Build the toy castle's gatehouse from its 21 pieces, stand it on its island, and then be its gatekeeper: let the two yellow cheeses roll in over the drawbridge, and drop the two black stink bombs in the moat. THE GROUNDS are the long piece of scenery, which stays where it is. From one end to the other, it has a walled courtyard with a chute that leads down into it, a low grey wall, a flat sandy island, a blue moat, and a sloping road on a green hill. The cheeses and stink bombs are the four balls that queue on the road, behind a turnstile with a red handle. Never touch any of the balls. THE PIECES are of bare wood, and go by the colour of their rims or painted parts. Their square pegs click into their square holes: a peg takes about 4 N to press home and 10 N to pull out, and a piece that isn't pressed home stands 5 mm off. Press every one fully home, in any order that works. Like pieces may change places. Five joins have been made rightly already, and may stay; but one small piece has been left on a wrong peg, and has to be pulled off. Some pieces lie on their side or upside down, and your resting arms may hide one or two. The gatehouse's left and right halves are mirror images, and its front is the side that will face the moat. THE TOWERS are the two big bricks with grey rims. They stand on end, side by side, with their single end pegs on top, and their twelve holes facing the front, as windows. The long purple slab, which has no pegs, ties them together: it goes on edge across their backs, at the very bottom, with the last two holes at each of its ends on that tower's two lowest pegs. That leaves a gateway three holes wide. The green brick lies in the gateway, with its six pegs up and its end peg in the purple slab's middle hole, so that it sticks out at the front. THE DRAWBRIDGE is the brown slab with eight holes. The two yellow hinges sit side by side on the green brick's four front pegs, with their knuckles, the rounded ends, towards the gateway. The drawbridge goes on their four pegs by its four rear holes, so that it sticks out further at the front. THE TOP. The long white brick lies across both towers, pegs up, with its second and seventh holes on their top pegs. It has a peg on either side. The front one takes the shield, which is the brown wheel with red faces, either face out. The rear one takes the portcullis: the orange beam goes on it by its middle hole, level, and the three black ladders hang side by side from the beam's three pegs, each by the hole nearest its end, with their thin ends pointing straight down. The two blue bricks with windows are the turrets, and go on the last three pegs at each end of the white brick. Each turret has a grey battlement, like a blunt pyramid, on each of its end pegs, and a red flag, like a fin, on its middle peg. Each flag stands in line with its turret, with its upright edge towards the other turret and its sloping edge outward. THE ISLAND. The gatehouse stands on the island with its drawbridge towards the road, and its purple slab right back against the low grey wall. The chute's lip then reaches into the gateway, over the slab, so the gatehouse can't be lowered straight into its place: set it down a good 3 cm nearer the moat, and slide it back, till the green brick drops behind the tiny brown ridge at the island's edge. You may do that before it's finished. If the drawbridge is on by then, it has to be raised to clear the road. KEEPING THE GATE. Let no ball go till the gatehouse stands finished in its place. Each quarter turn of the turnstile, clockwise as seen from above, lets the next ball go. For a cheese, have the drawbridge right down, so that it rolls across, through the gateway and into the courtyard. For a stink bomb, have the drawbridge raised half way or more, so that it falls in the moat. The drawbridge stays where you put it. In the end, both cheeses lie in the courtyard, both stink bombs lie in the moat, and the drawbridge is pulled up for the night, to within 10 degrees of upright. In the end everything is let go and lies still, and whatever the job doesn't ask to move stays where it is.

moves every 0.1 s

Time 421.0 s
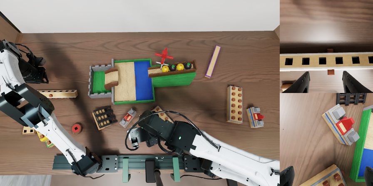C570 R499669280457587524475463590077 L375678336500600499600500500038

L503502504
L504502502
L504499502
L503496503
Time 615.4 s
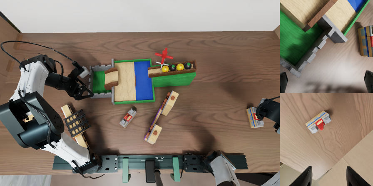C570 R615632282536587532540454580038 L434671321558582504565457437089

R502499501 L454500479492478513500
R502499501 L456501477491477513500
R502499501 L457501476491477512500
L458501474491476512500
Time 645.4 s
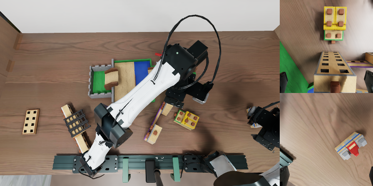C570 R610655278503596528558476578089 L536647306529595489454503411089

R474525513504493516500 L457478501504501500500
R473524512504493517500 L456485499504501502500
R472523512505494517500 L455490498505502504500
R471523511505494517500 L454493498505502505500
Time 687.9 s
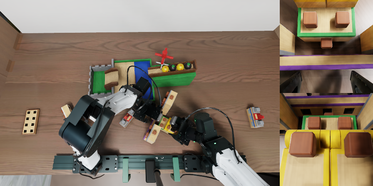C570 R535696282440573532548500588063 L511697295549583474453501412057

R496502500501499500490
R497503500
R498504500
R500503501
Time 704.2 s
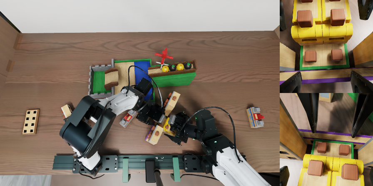C570 R529688284430564531539498592089 L517693291558574466449501414056

R514496504502503495500 L490499510503499502500
R513496505502503495500 L490498513504499502500
R511499505502503495500 L492498512504499502500
R511500505501503495500 L492495513504499501500
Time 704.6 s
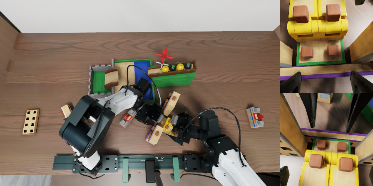C570 R531686283429563531538498592089 L515693291557574466448500414056

R511500504501503495500 L491493513504498501500
R511500504501504495500 L491492514504498501500
R510501505501504495500 L494493513504499501500
R509503505500504495500 L496496512504499501500
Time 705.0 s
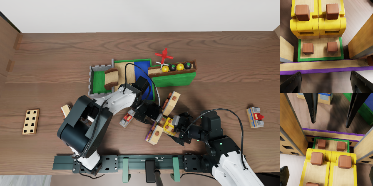C570 R532685283429563532538496592089 L514691291557574466449500414056

R509503506500504494500 L496497511504499501500
R509504505499504494500 L495498510504498501500
R509504506499504494500 L495498510504498501500
R509505505499504494500 L495498510504498502500
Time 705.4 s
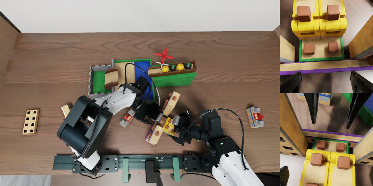C570 R532684283429562532538496593089 L514691292557574466448501414056

R509506505499504495500 L495499509503498502500
R509506505499504495500 L495500509503498502500
R509506504499504494500 L495500510503498502500
R508506504499504494500 L495500509503498502500
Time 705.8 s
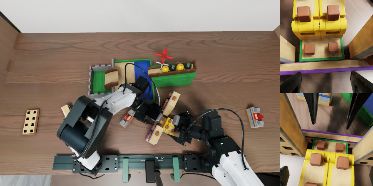C570 R532684283428562532538496593089 L514691292558574466448501414056

R509506504499505494500 L495499510503498502500
R509506505499505494500 L495500510503498502500
R509507505498505494500 L495500510503498502500
R509507504498505494500 L495500510503498502500
R509506505499505494500 L495500510503498502500
R509506505499505494500 L495500510503498502500
R509507505499505494500 L495500510503498502500
R509507505499505494500 L496500509503499502500
R509507505499505494500 L497500506503499501500
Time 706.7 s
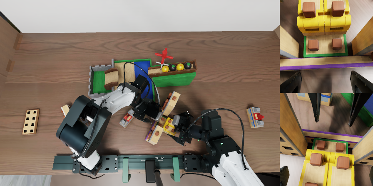C570 R532684283428562532538496593089 L513691293558575468450502414056

R509506505499505494500 L498500503
R509507505499505494500 L498500501
R508506504499504494500 L497500501
R508506504499504494500 L497501500
R508506504499505494500 L498501500
R509506505499505495500 L498501500
R509506505499505495500 L498501500
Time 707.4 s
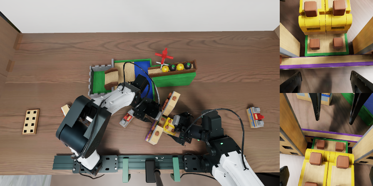C570 R532684283429562532538496592089 L513690294558575468450502413056

R506504503499503496500 L498501500
R501501501500501499500 L498501500
R499500499500499500500 L498501500
L498501500
R502502501 L498501499
R503503502 L498501499
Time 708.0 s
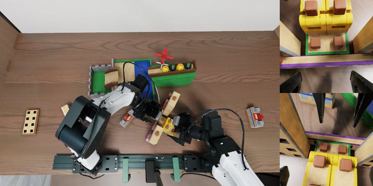C570 R531683282427561530536497593089 L513690294557576469450503413056

R504503502500502497500 L499501499
R504503503500502497500 L499502498
R504504503500502497500 L499502498
R504504503500502497500 L499502498
R504503503500503497500 L499502498
R505504503500503497500 L499502498
R505504503500503497500 L499502498
R505505502499503496500 L499502498
R505505502499502497500 L499502498
R505505502499503497500 L499501498
R504505502500502497500 L499501499
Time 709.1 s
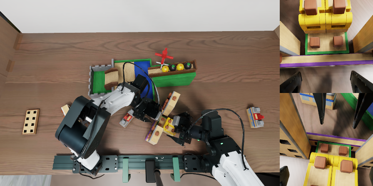C570 R531683282426560530536497593089 L513690294557576469450503413056

R505505502500503496500
R505506502499503496500
R505506502499503496500
R505507502499503496500
R505506502499503496500
R505506502499503496500
R505506502499503496500
R505506502499503496500
R505506502499503496500
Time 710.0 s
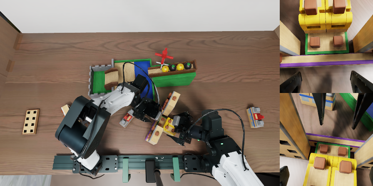C570 R531683283426560531536496593089 L513690294557576469450503413056

R505506502499503496500
R504505502499502497500
R503504501
R502503500
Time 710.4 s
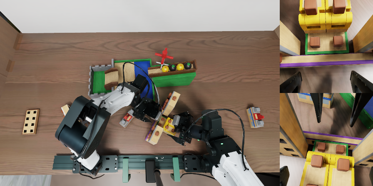C570 R532683283428561532537495593089 L513690294557576469450503413056

R502503500
R505501499 L495494502
R508499498 L490488505
R511493498 L486479517504498500533
R512486499 L487471530509496498533
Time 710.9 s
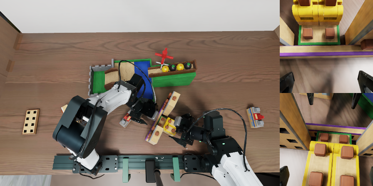C570 R535685281430565530539500592089 L508689295556576468452499412081

R507485501505498501500 L493472531511497497515
R507485500505497501500 L490474532510495498500
R509485497504497501500 L484476532509494499500
R511483498504498501500 L479474538510491499500
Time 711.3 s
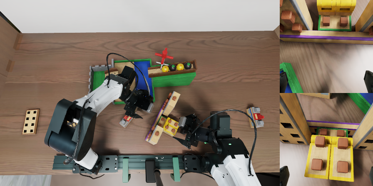C570 R538681280431565531540500591089 L502682303559578478459505409089

R505485501506497502500 L487478530509494499500
R504486501506496502500 L485480528508493499500
R505488498504496502500 L480481528506492500500
R507487499504497501500 L473478534507489500500
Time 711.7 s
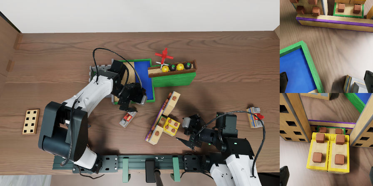C570 R541678279430565531540499592089 L495679311561578487468509405089

R504489500505497501500 L483480528507492500500
R502490501505497501500 L481481526507492500500
R502492500504497502500 L476481526506490500500
R503491500503498502500 L468480530506487500500
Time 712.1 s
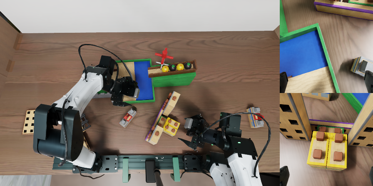C570 R543677278430564532539497592089 L486676318561579497480512403089

R502492501503498502500 L478482524506491500500
R500493501503498501500 L478482522506491500500
R499495501 L473482523505490501500
R499496501 L465481527505487501500
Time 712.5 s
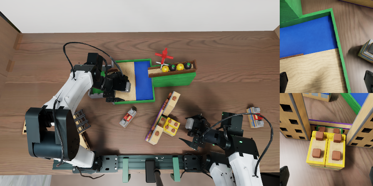C570 R543676278430564532538495592089 L477673323561579506491514401089

R499496501 L475483522505490501500
R499496500 L474484519505490500500
R499496500 L470484518504488500500
R499496501 L462482522505485500500
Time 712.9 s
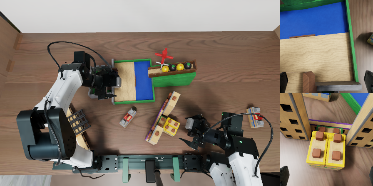C570 R543676278430564532538495593089 L466672328559579515503516401089

R499496501 L474483518504489500500
R499496501 L473484516504489500500
R499496500 L468484516504487500500
R499496500 L459483517504484501500
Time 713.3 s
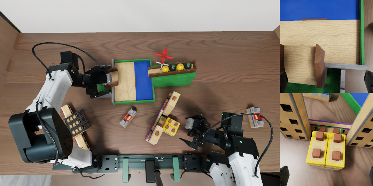C570 R543676278430564532538495593089 L455671330557579523516517403089

R499496501 L471484515503489501500
R499496501 L471484514504489501500
R499496500 L466485512504487500500
R499496500 L458486511503484500500
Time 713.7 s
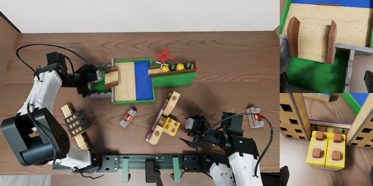C570 R543676278430564532538495593089 L444670332553579531528518406089

R499496501 L470486511503488500500
R499496501 L470485511503488500500
R499496501 L465486510504487500500
R499496500 L456487509504484500500
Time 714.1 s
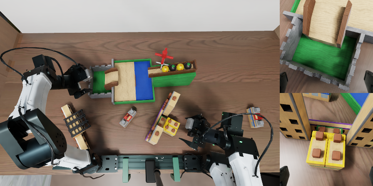C570 R543676278430564532538495593089 L433669332548579538541518411089

R499496500 L468487509503488500500
R499496501 L469488507503488500500
R499496501 L465489506503487500500
R499496501 L456490503503484500500
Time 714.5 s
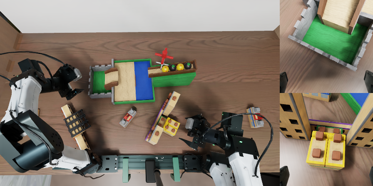C570 R543676278430564532538495593089 L422668331543578545553519417089

R499496500 L468490505503488500500
R499496500 L468491504503489500500
R499496501 L464491502503487499500
R499496501 L455492500503484499500
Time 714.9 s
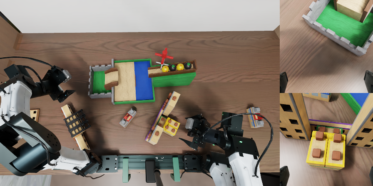C570 R543676278430564532538495593089 L411667329536578551563520425089

R499496500 L467493503503488499500
R499496500 L469495501502489498500
R499496501 L465496498502488498500
R499496501 L457497495502485498500
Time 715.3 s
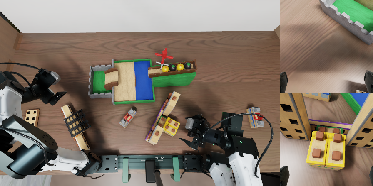C570 R543676278430564532538495593089 L400667326529578556573520434089

R499496500 L468497499502488498500
R499496500 L469498498502488498500
R499496501 L466499495502487497500
R499496501 L458501489502485497500
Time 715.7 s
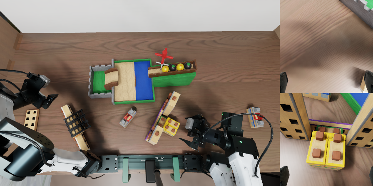C570 R543676278430564532538495593089 L390668321522577560581520445089

R499496501 L469500495502489497500
R499496500 L470500494503489497500
R499496500 L467500492503487497500
R499496501 L460502485503484497500
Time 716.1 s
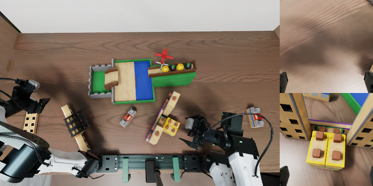C570 R543676278430564532538495593089 L380669316515576563588519456089

R499496501 L471502491502489497500
R499496501 L474503490502489496500
R499496500 L471505487503488496500
R499496500 L464507481503485496500
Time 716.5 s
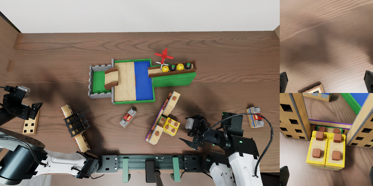C570 R543676278430564532538495593089 L370671309507575565593518469089

R499496501 L474506488502488496500
R499496501 L477509487502489495500
R499496500 L476512484503487494500
R499496500 L470516476503484493500
